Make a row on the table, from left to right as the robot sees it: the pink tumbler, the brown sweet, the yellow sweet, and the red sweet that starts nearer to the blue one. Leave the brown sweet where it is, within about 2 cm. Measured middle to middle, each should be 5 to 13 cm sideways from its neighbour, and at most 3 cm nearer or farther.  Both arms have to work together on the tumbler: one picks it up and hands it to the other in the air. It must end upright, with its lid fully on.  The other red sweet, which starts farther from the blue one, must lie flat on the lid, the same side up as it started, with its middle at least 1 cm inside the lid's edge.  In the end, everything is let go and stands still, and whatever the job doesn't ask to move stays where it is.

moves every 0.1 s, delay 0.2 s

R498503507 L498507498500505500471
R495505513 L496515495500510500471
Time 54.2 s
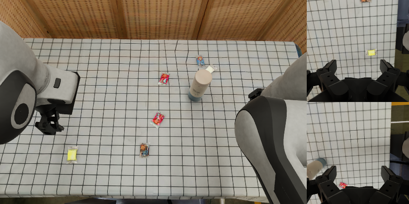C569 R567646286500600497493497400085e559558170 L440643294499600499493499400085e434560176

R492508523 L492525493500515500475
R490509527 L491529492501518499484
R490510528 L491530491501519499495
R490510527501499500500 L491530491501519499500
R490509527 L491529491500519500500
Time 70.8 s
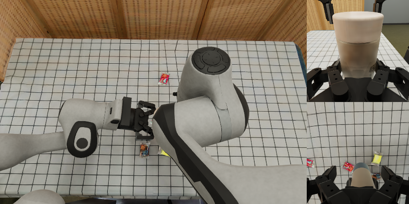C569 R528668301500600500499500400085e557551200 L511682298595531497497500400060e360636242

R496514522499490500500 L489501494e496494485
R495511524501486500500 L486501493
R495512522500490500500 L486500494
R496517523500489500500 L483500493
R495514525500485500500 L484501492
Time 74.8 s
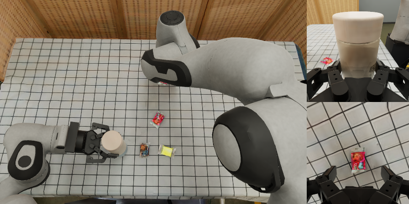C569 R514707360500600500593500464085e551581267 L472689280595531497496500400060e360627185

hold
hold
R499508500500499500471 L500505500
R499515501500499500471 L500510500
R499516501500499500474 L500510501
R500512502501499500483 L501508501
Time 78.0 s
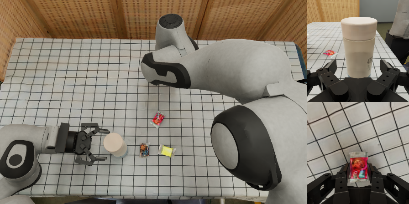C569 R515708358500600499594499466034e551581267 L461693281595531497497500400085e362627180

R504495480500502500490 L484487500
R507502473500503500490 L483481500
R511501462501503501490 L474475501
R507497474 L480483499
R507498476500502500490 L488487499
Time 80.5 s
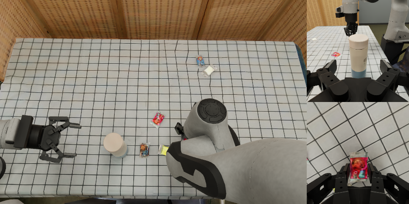C569 R537705286500600500587500450034e555553222 L442677281595531497496500400085e369622169

R501513494
R501516495
R502513496500501500490
R501508497
R500507498
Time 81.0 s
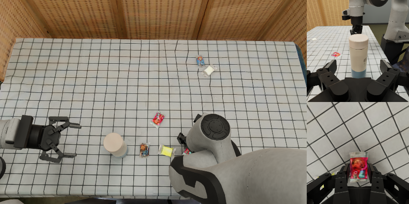C569 R538710280500600500586500449034e555553222 L442677281595531497496500400085e369622169

R500507500
R500507501
R500508501
R499507501
R499505501
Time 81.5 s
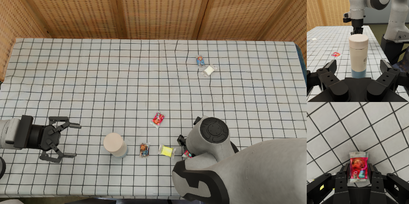C569 R539714279500600500586500449034e556554227 L442677281595531497496500400085e369622169

R499501502
hold
hold
hold
hold
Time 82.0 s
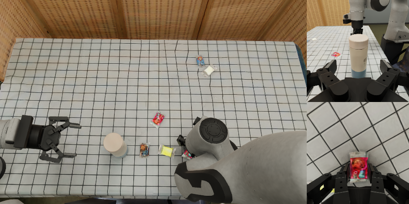C569 R538715279500600500586500449034e556555230 L442677281595531497496500400085e369622169

R500500500500500500522
R500499500500500500522
R500489500500500500522
R500478500500500500515
R490471509500502499507
R479473518500504500500
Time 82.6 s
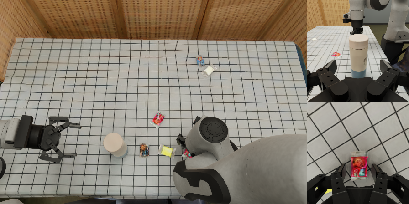C569 R538712280500600500586500449053e556555228 L442677281595531497496500400085e369622169

R472488526499504500500
R475499527499504500500
R478506524499504500500
R477505525500504500500
R476502525500504500500
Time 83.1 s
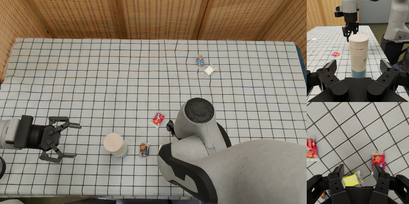C569 R527704290500600500582500443056e554553222 L442677281595531497496500400085e369622169

R475503524500504500500
R478503523500504500500
R482503521500504499500
R484503518
R487503514500502500500
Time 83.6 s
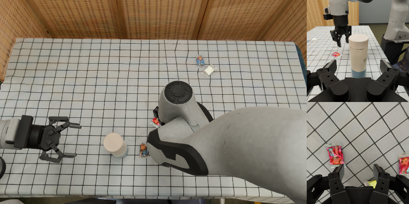C569 R515705302500600500578500437056e553557235 L442677281595531497496500400085e369622169

R491502511
R494502509500501500500
R494502507
R494502506500501500500
R495502506
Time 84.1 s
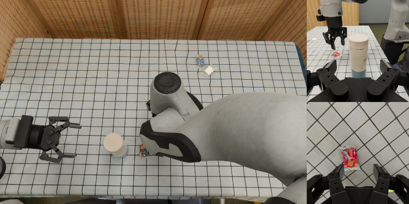C569 R509706308500600500576500435056e552560240 L442677281595531497496500400085e369622169

R496502506500501499500
R496502506
R496502505
R498501503
R501502502
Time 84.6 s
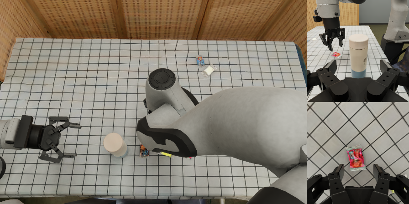C569 R507706310500600500575500434056e551561243 L442677281595531497496500400085e369622169

R501502501
hold
hold
hold
hold
hold
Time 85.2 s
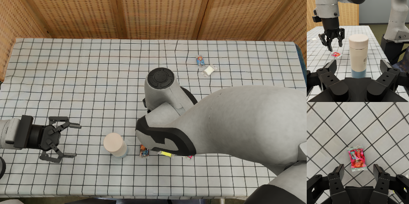C569 R506706311500600500575500434056e551561243 L442677281595531497496500400085e369622169

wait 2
R501505503500493500500
R502510505500485500500
R502515505500488501500
R502514503500494501500
R501510501500496500500
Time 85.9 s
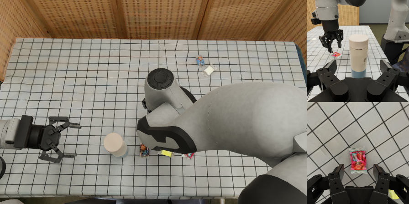C569 R507709312500600500582500443056e551563246 L442677281595531497496500400085e369622169

R500507501
R500506501
R500507500
R499507500
R499507501
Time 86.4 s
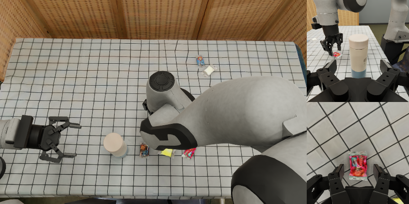C569 R507714313500600500585500448056e551566250 L442677281595531497496500400085e369622169

R500505501
R500502500
R500500500
hold
hold
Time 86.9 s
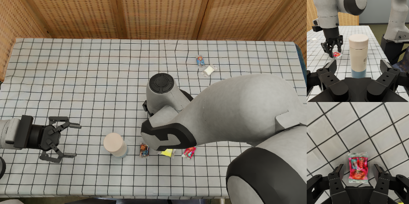C569 R507717313500600500585500448056e550567252 L442677281595531497496500400085e369622169

hold
R500499500500500500460
R500499500500500500460
R500499500500500500460
R500499500500500500460
R500500499500500500463
R500500499500500500463
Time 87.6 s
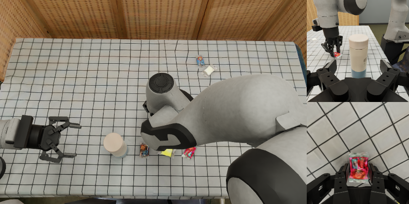C569 R507716313500600500585500448037e550567252 L442677281595531497496500400085e369622169

R500491499500500500463
R500481499
R496462496
R492450492
R485447485
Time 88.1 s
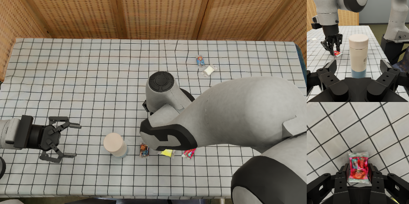C569 R507711313500600500585500448036e550564248 L442677281595531497496500400085e369622169

R483450482
R482454482
R483453483
R482452483
R481452482
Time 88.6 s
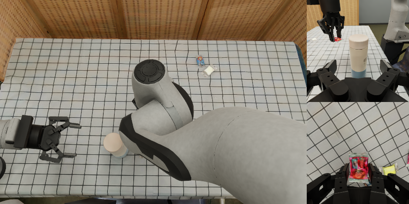C569 R499686306500600501585500448036e550555226 L442677281595531497496500400085e369622169

R477456480
R475459477
R473473476
R474485476
R475494478
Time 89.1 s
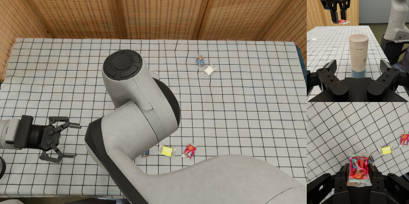C569 R487664295500600501585500448036e550552207 L442677281595531497496500400085e369622169

R475499478
R475501478
R478505480
R484504487
R491508494
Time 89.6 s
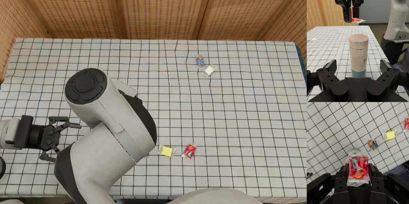C569 R474662283501600500585500448036e549552204 L442677281595531497496500400085e369622169

R494512497
R495514497
R496511497
R497506498
R498506499
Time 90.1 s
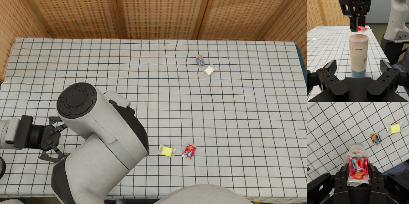C569 R470668280500600500585500448036e548552207 L442677281595531497496500400085e369622169

R499507501
R499507501
R499507501
R499505500
R499502501
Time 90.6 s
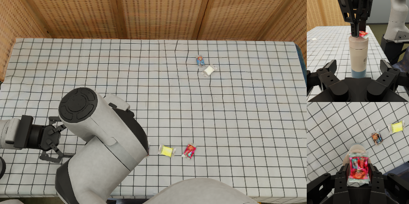C569 R470671279500600500585500448036e547552209 L442677281595531497496500400085e369622169

hold
hold
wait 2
R500499500500500500539
R500499500500500500539
R500499500500500500539
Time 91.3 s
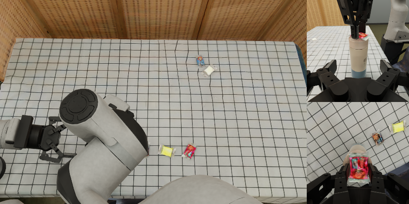C569 R469672280500600500585500448036e547552210 L442677281595531497496500400085e369622169

R500499500500500500530
R501490499500500500522
R501482499500500500514
R500462499499500500506
R500451499
